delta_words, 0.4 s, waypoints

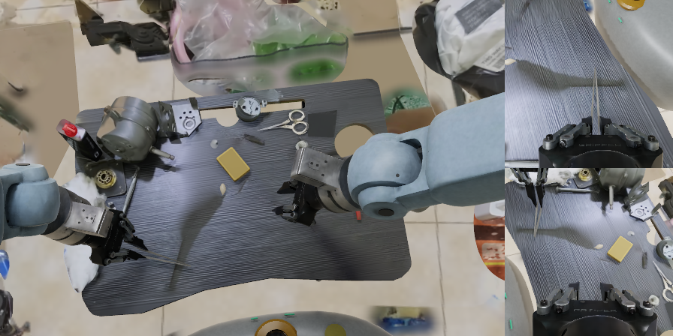R 43 1004 238, -41 91 11, 25 0 97, 30. L -193 1106 169, 41 91 -11, -26 0 -97, 12. Camera 1126, 0 96 28, 100 0 0

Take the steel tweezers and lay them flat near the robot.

R right 0 tipaway 0 close 1 L down 8 away 2 tipaway 0 close 12
